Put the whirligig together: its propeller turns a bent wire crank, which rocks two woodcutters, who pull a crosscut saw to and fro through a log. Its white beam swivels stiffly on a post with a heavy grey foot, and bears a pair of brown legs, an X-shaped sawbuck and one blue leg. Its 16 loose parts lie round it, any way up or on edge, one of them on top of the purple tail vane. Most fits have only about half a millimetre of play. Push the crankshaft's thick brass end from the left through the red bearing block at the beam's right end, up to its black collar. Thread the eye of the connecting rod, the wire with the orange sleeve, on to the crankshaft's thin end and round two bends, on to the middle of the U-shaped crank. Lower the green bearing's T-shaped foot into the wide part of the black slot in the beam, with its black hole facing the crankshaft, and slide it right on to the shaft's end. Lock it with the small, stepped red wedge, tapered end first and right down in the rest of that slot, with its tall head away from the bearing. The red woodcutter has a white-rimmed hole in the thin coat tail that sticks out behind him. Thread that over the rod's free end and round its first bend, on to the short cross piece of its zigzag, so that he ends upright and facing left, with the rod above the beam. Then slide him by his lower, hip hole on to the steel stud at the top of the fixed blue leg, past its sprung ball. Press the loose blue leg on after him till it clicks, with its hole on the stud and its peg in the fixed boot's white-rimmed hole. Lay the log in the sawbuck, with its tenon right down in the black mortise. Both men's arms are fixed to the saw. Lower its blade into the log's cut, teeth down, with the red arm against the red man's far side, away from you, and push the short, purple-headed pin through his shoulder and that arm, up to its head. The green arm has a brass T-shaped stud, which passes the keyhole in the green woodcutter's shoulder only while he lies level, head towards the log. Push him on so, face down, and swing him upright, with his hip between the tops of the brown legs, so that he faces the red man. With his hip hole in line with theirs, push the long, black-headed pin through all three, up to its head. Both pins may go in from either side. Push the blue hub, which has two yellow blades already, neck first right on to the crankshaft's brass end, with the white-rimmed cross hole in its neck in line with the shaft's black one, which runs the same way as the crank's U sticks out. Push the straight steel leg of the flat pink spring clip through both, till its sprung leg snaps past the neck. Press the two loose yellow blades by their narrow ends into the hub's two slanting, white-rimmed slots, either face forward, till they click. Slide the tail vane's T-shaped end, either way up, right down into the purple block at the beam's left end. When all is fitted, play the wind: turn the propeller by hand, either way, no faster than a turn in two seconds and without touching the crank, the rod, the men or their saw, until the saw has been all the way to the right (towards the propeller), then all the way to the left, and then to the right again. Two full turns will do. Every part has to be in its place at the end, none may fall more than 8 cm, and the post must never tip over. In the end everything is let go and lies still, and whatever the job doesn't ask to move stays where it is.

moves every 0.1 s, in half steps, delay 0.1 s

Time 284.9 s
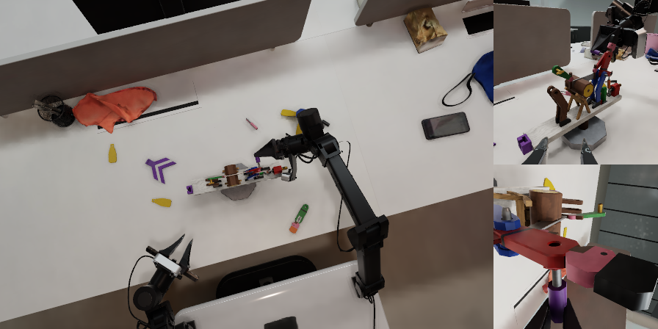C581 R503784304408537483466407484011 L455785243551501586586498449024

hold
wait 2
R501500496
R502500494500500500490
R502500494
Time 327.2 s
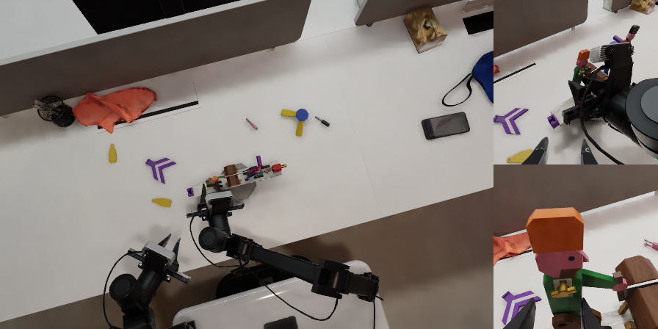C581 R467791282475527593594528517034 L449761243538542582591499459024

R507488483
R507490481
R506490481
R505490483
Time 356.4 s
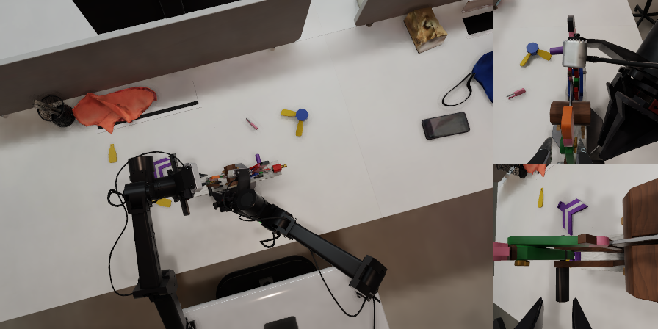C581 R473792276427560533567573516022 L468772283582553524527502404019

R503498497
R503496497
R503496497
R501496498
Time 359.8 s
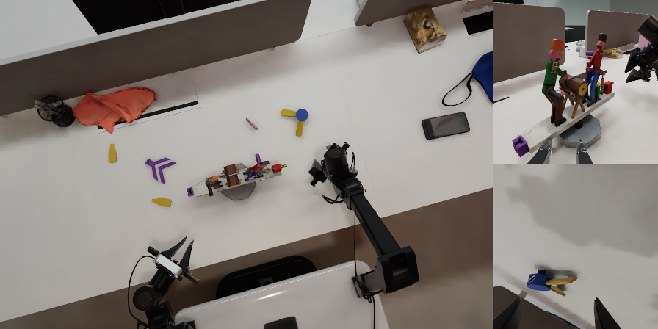C581 R563818315492583555430535437056 L456785242553502585585498447019

R483506597493532510500 L492500506
R446502603495516503500 L495500503
R424510591496506501500
R427518575494504498500
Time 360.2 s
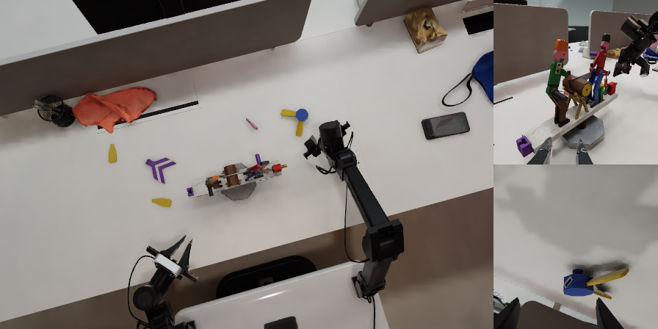C581 R554817336494583556421530446057 L455785243552501586586498448019

R448524550495504496500
R463522533495504496500
R485516515495504496500
R499512502
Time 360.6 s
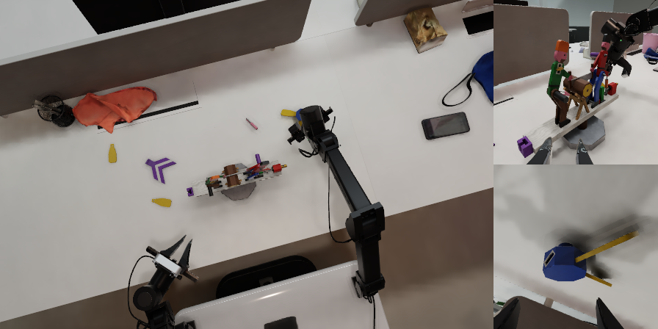C581 R545820345494584554421529446057 L455785243552501586586498449019

R505510495
R505508497
R505508497
R505508497
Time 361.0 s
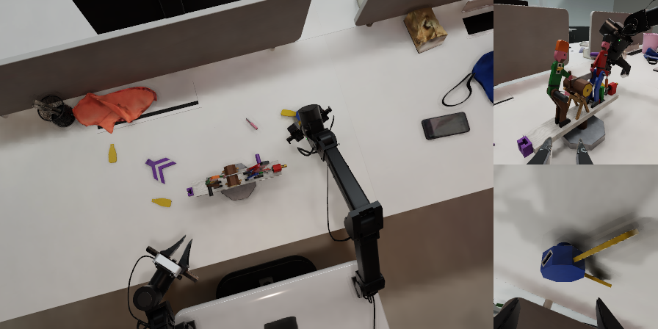C581 R546820344495584554421529447057 L455785243552501586586498449019

R502508499
R501506498
hold
hold
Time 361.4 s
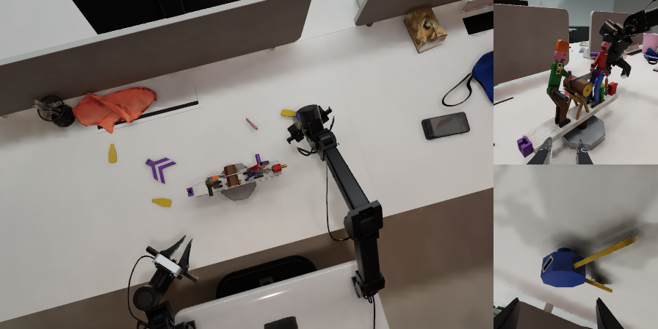C581 R546821344496585553421530447057 L455785243552501586586498449019

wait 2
R500512508
R498522516
R499526518
R499520516
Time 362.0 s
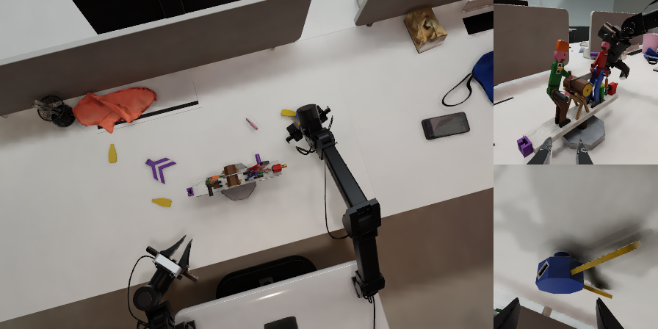C581 R545825345497585552421530447057 L455785243552501586586498449019

R499514516
R499514516
R501508513
R501506511
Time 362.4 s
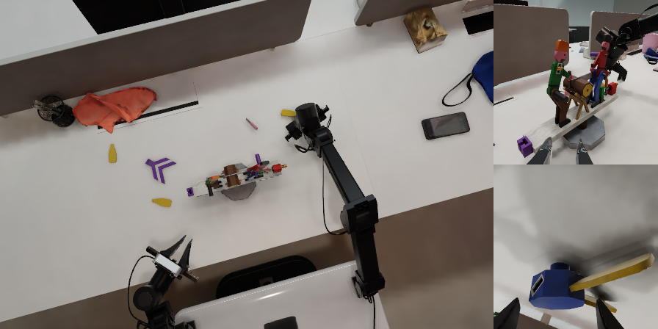C581 R545828347497585552420530447057 L455785243552501586586498449019

R499506512
R499508510
R499510510
R499510512
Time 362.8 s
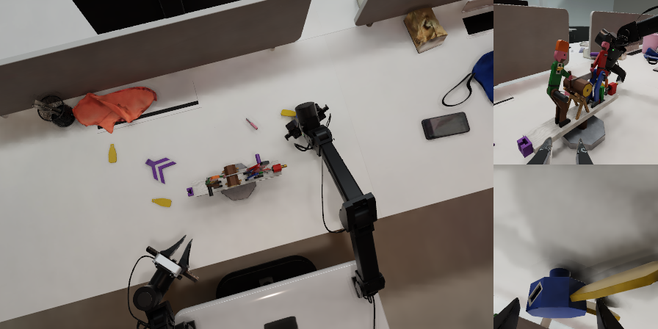C581 R545829349497585553420530448057 L455785243552501586586498449019

R499508510
R500502506
R499498504
R499498504
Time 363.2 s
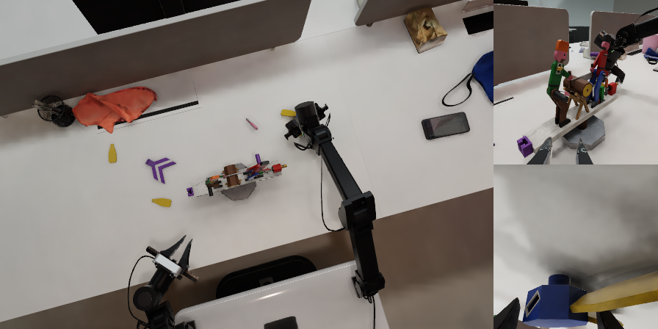C581 R545831350497585553420530448057 L455785243552501586586498449019

R499498504
hold
R499498502502500501460
R499498502502500501460
R500500500500500500460
R500500500500500500460
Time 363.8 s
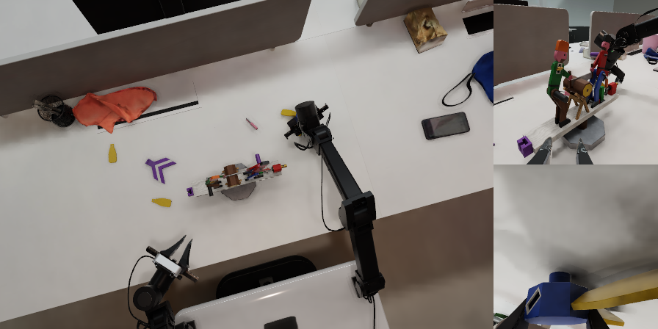C581 R545830350497584553420530448042 L455785243552501586586498449019

R501500498500500500460
R501500498500498500460
hold
hold
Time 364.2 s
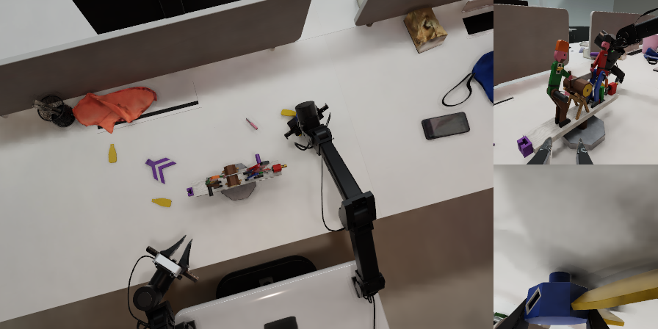C581 R545830350496584554420530448042 L455785243552501586586498449019

hold
hold
R501482498
R501464498
R500454500
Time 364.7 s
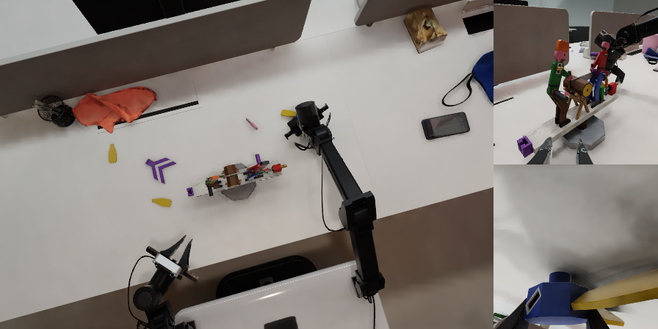C581 R545830349497585552420529447042 L455785243552501586586498449019

R499446504
R499462504
R499478502
R499488502
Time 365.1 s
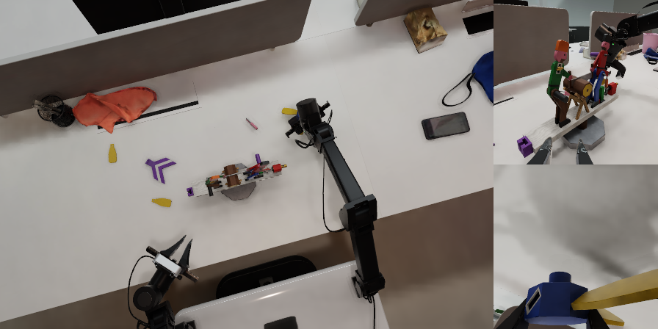C581 R545824350497585552421529447042 L455785243552501586586498449019

R499488504
R499488504
R499488504
R499490504
R499492504
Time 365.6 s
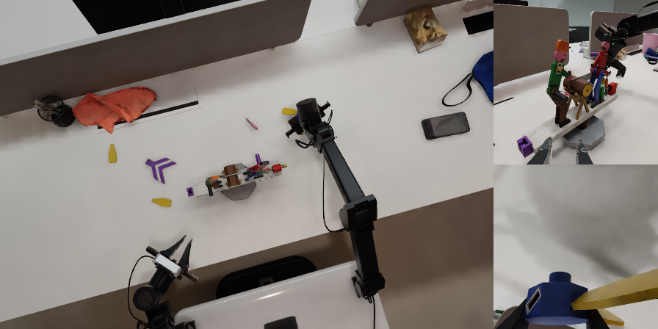C581 R545824350496585553420530447042 L455785243552501586586498449019

R499494502
hold
hold
hold
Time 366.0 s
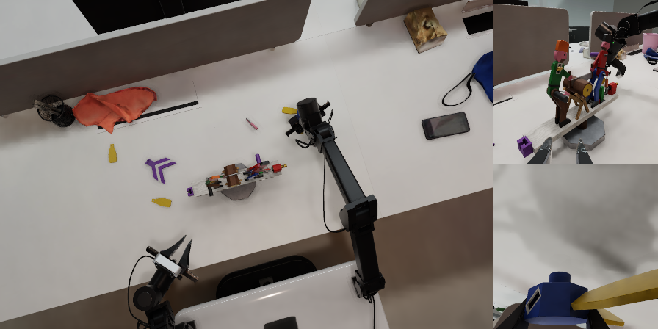C581 R545823350496585553420530447042 L455785243552501586586498449019

hold
R496498501504482495490
R493496502507462490490
R491494502513438483490
R487492501519424478490
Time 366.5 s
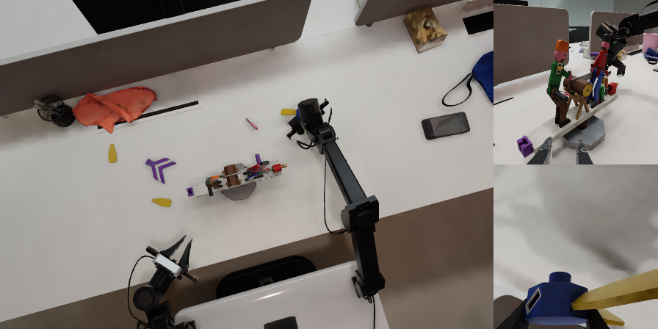C581 R544822350489583554434535433042 L455785243552501586586498449019

R489488501526420476490
R486484498528420475490
R487482494532420474490
R486482492537420473490
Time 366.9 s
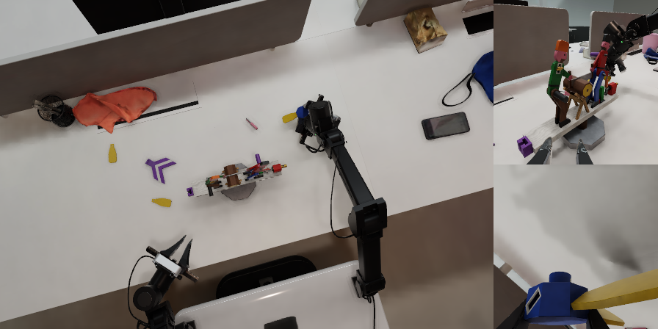C581 R543820349473577557477553418042 L455785243552501586586498449019

R488480490541424472490
R489478488544426471490
R490476485548428470490
R491476481550428471490
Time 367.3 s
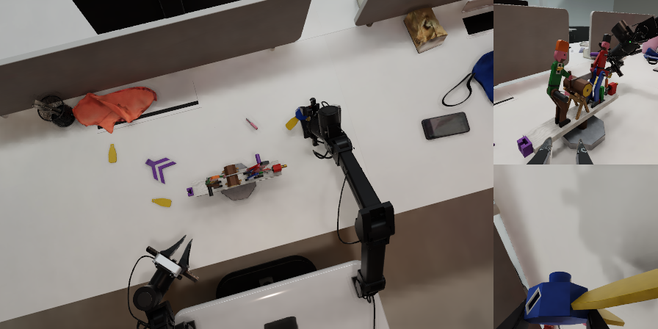C581 R542816346459569559523571433042 L455785243552501586586498449019

R490476478554430470490
R490476476556432470490
R493476473558436471490
R494474469561438470490
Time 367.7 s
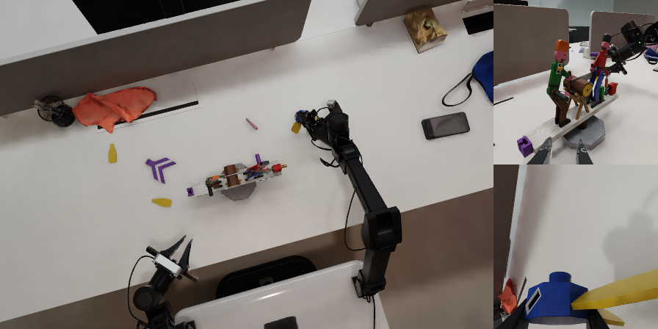C581 R541813341445559559556579474042 L455785243552501586586498449019

R495474467563440470490
R493474465566442471490
R495474461568444472490
R495474459569446470490
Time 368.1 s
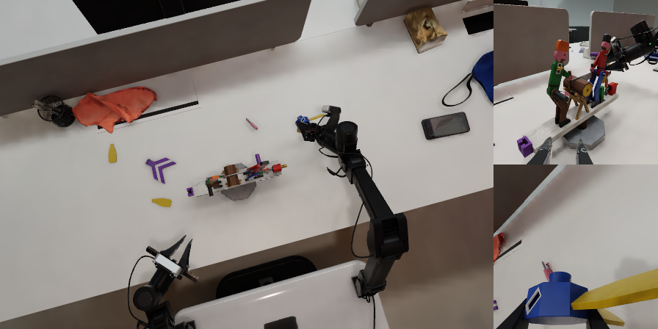C581 R541809334434548558570567525042 L455785243552501586586498449019

R496474455571450470490
R497476453573452471490
R498478449575452471490
R498478448575454471490
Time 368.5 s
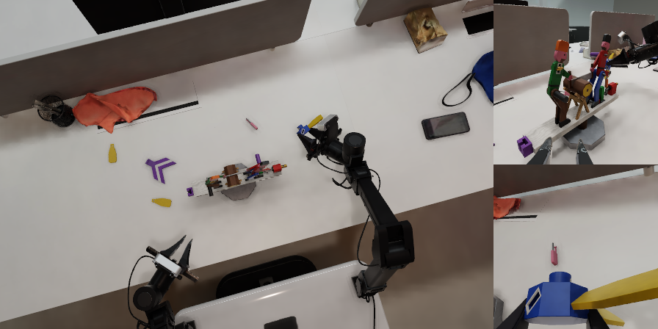C581 R541805325425537555566534567042 L455785243552501586586498449019

R499478446577456472490
R499482446578458474490
R495492453578460474490
R492500462578462474490
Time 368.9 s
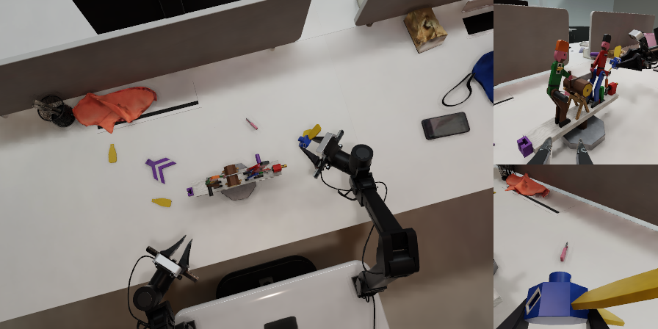C581 R542802315417526549548487587042 L455785243552501586586498449019

R489512474580464475490
R487522480581466478490
R487532480579468477490
R488530476581468479490
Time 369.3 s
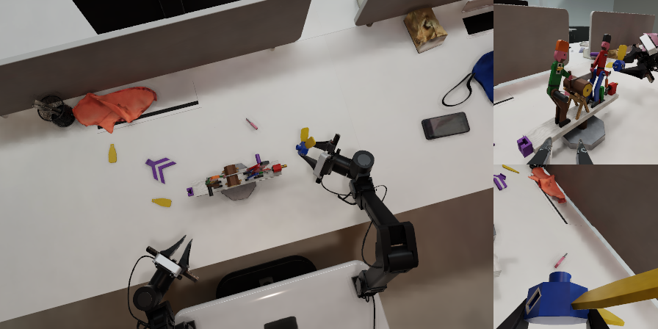C581 R541805312411517542525440576042 L455785243552501586586498449019

R491530474583470480490
R492532471582472482490
R492528471573476484490
R494526471566480486490
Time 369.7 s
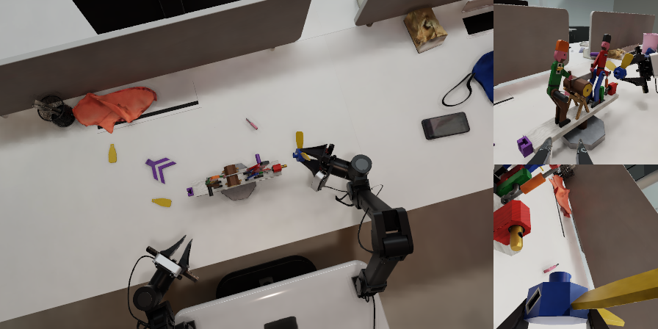C581 R539810308406509533505408540042 L455785243552501586586498449019

R495524474553484490490
R495524476544486492490
R483516480524490495490
R471512484509494498490
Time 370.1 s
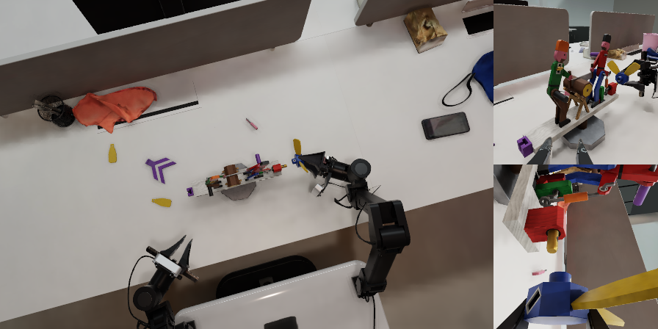C581 R538812305404505528498401512042 L455785243552501586586498449019

R477510487
R491512493
R501512498
R502512499
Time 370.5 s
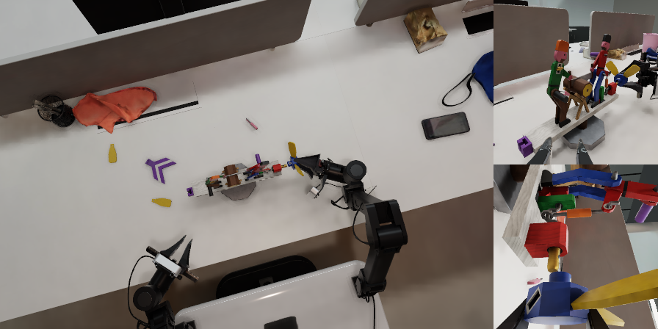C581 R535812304404505526498401510042 L455785243552501586586498449019

R501512498
R501514498
R501510498
R501506498
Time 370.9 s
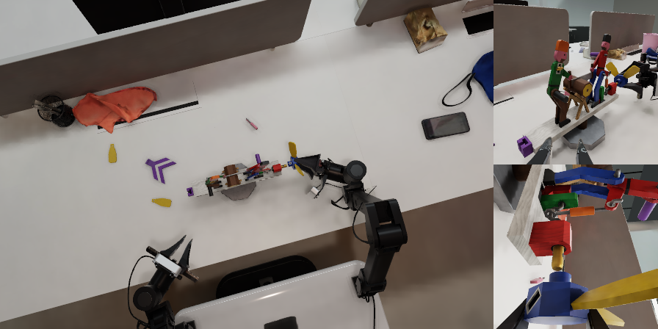C581 R535813304404505527498401512042 L455785243552501586586498449019

hold
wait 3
R497500497
R495500496498500499490
R495500496
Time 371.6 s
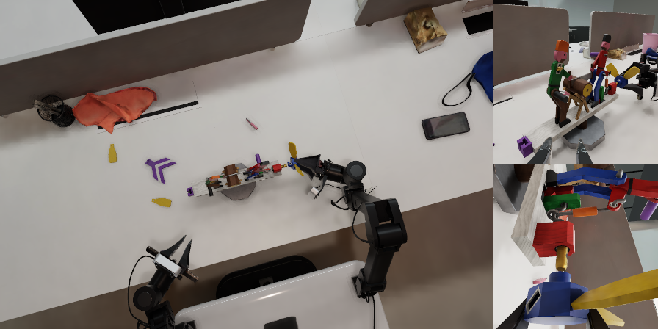C581 R535814303404506527498401513042 L455785243552501586586498449019

hold
hold
hold
hold
hold
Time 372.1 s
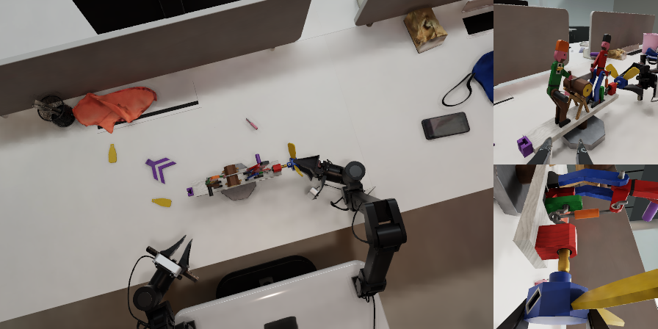C581 R535814303404506526498401513042 L455785243552501586586498449019

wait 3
R498498499
hold
R496500501
hold
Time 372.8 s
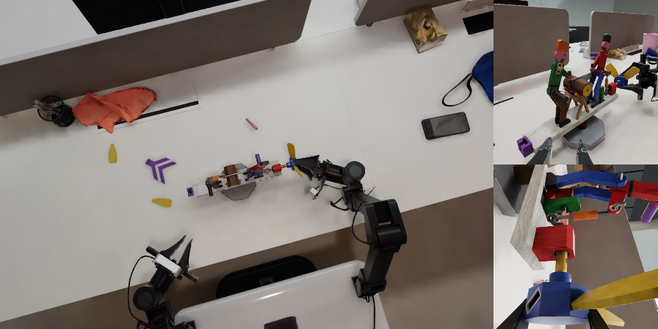C581 R534814303404506526498401513042 L455785243552501586586498449019

R496500501
R496500501
R496500501
R496500501
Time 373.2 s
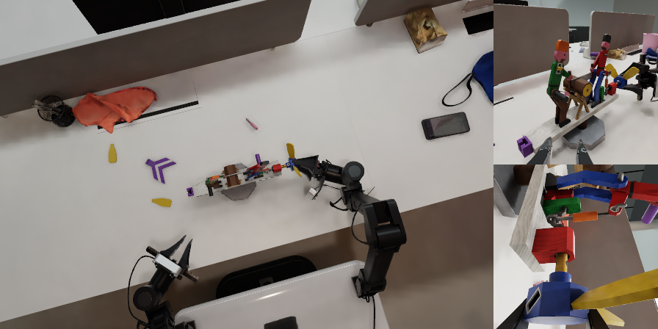C581 R534814303404506526498401513042 L455785243552501586586498449019

R496500501
R496500501
R496500501
R494500500
R496500501
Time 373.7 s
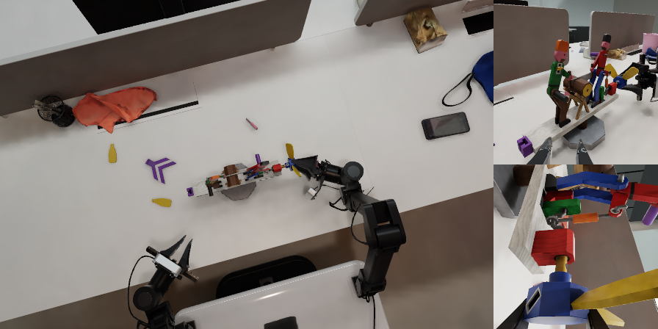C581 R533814303404506526497401513042 L455785243552501586586498449019

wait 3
R498500501
R494500500
R492500500
R492500498
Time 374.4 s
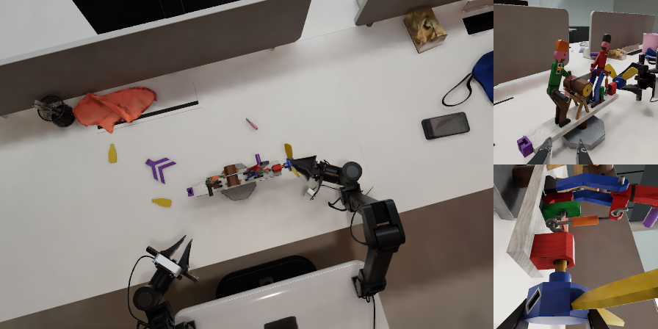C581 R532813303404506526498401513042 L455785243552501586586498449019

R494500498
R494500500
R494500498
R492500498
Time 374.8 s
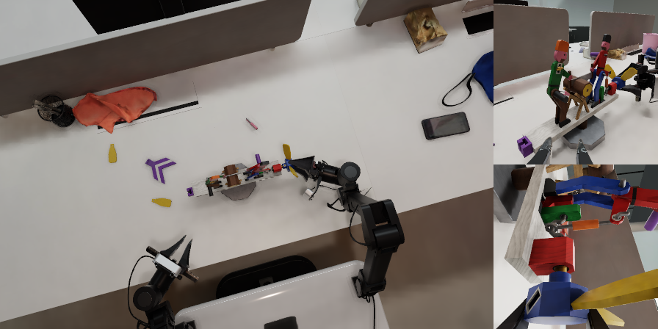C581 R530813302404506526497401513042 L455785243552501586586498449019

R492500498
R492500498
R496500499
R498500499
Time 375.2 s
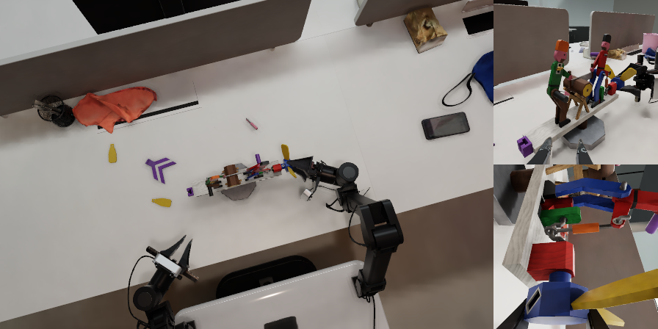C581 R529813302404506526497401513042 L455785243552501586586498449019

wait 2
R498500499498500499514
R498500499498500499512
R498502499498500499510
hold
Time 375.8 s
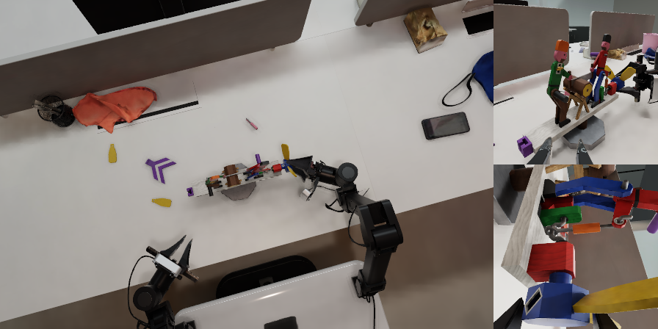C581 R529814302404506527497401514052 L455785243552501586586498449019

hold
hold
R514498496
R524498495
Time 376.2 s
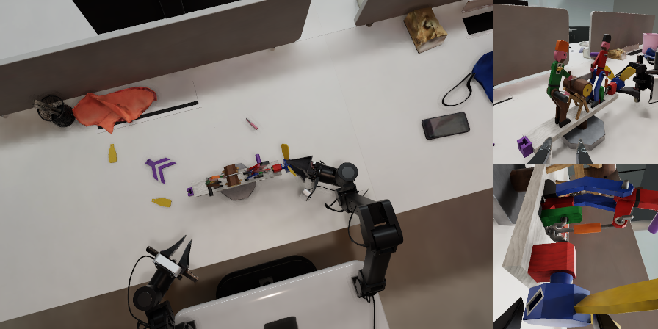C581 R529814302404506527497401514052 L455785243552501586586498449019

R523500492
R517500492
R513498491
R514498494
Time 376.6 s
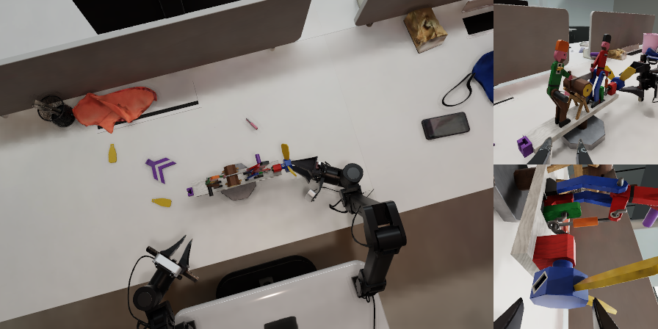C581 R533813301404507527497401515052 L455785243552501586586498449019

R516500494
R517500492
R515498492
R508498494
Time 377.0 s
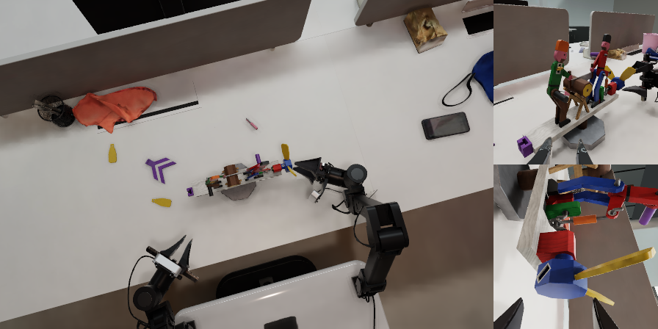C581 R537813301404507527498401515052 L455785243552501586586498449019

R501498496
hold
hold
R521498491502498499494
R541498487502498499494
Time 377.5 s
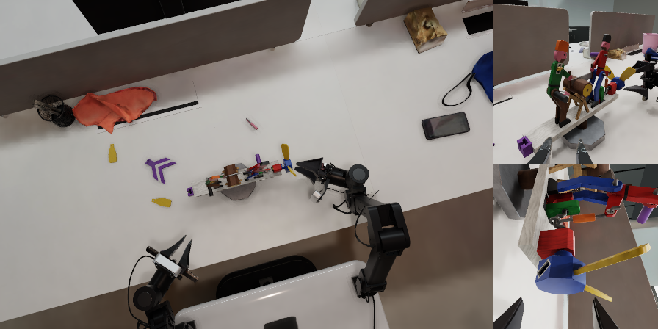C581 R538813300404507526497401515050 L455785243552501586586498449019

R539496495485498502487
R522498502469498506489
R501494511450496508484
R493492517439498510489
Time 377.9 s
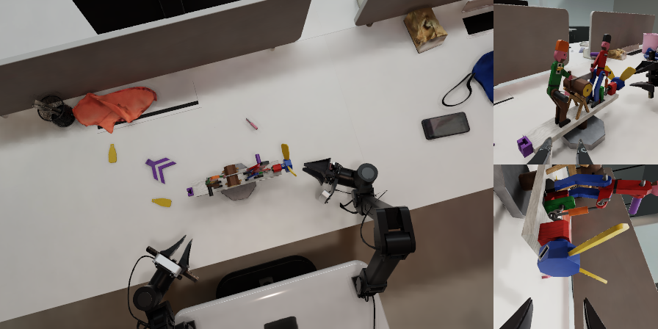C581 R543812300403508525500404529033 L455785243552501586586498449019

R488488520426498510482
R485486516418498510487
R485482515414498509484
R485480510414498509490
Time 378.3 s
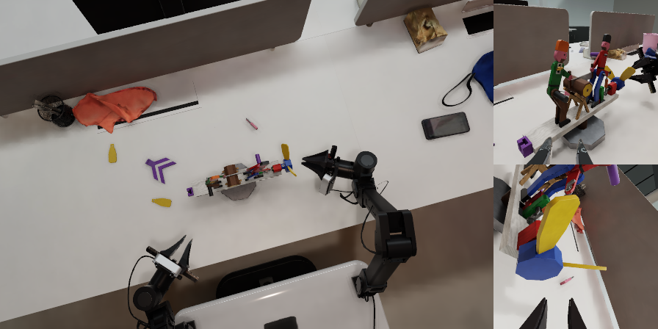C581 R541808305403512521505427568011 L455785243552501586586498449019

R486478504419500508489
R485476502421500508495
R485472500423500507500
R487470496423500507500
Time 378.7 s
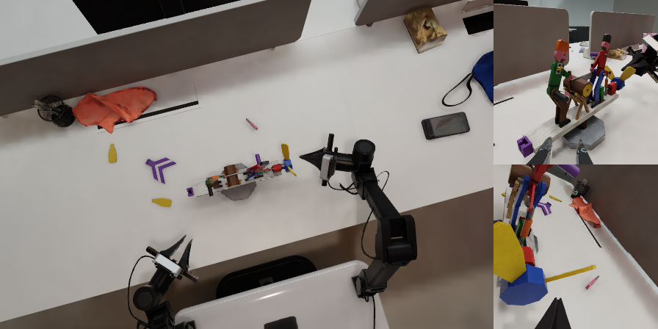C581 R539803307402516515509466594000 L455785243552501586586498449019

R490472493436500507500
R491476493447500504500
R493486494468498503500
R496494493485498502500
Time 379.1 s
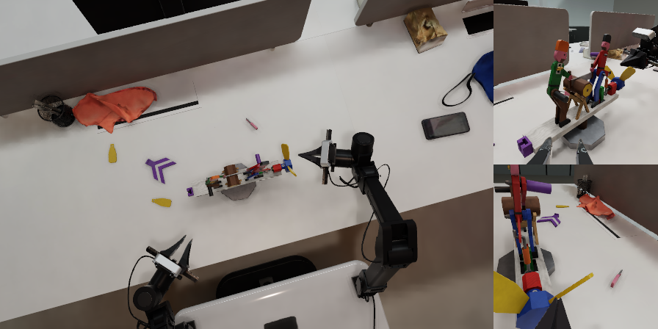C581 R537799306402518511511498599000 L455785243552501586586498449019

R498498493
R497498495
R497498495
R497498495
R499498496
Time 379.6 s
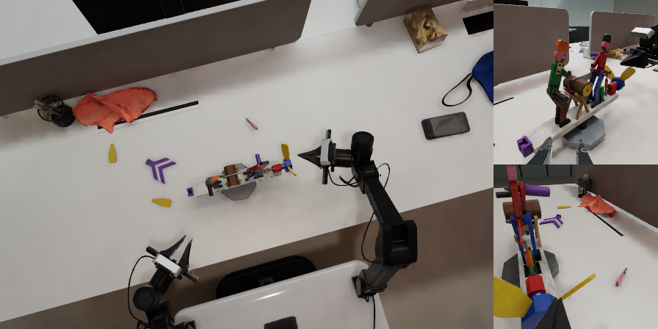C581 R537799306402518510511500599000 L455785243552501586586498449019

hold
hold
hold
hold
